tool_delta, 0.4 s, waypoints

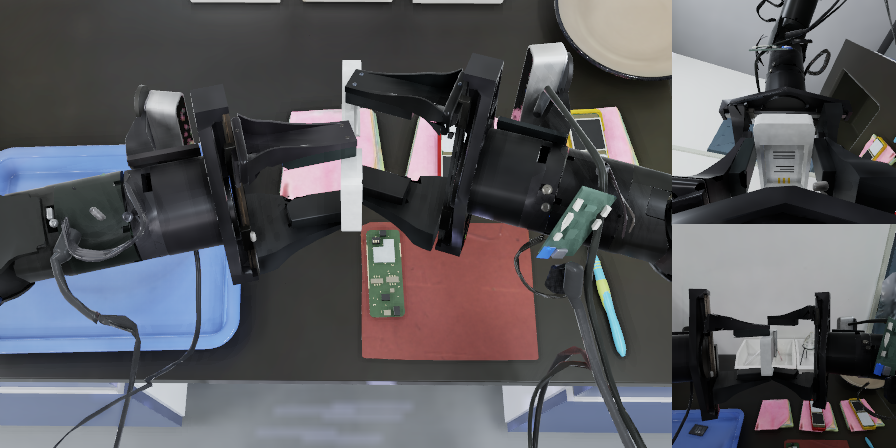R 16 434 238, -93 10 35, 1 -96 29, 72. L -5 424 205, 97 7 25, 1 95 -30, 48. Camera 854, -1 93 38, 100 1 0

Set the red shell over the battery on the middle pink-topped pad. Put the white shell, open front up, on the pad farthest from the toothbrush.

R502500499500501499501 L500500500500500500457
